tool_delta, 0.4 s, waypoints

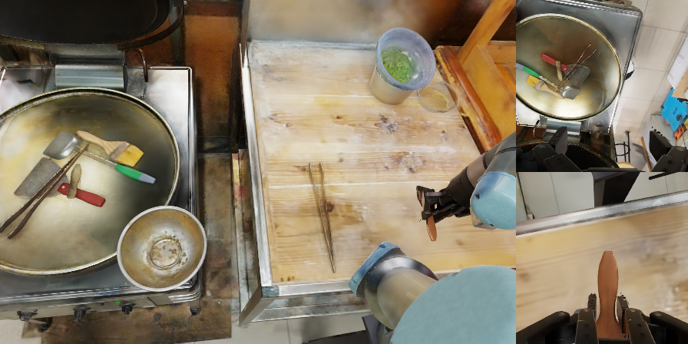R 486 669 287, -3 100 -2, -99 -3 11, 24. L -530 337 182, -12 87 48, -97 0 -24, 87. Camera 830, 10 87 49, 99 -12 0

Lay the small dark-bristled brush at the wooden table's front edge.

R504376520503498480476
